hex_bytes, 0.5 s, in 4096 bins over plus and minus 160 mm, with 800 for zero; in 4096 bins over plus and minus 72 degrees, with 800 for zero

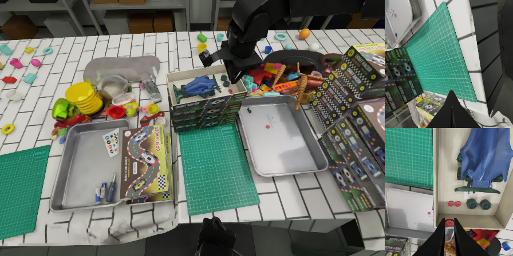R 113 354 369, -1 100 0, -29 0 96, 11. L 52 483 14, 18 74 64, -21 67 -71, 0. Base. Camera 567, -1 86 50, 100 1 0

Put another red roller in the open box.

8317EDB0B8237EE867FFF800800800800800800FFF800800800
